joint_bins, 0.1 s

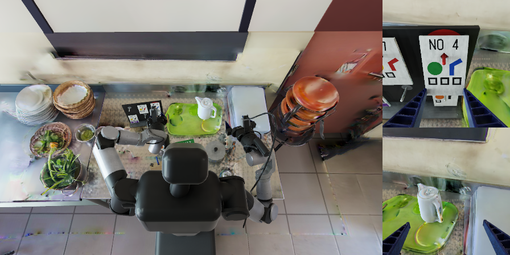R joints 3 -36 -29 -138 -60 58 -95, 438 -300 270, 92 29 -26, 30 -95 0, 103. L joints -85 51 -98 -110 9 80 -28, 553 161 146, 91 13 -39, 15 -99 1, 53. Camera -162 -31 1309, 47 -2 -88, -1 -100 2

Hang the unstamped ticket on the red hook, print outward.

128 128 128 128 128 128 128 255 128 128 128 128 128 128 128 163
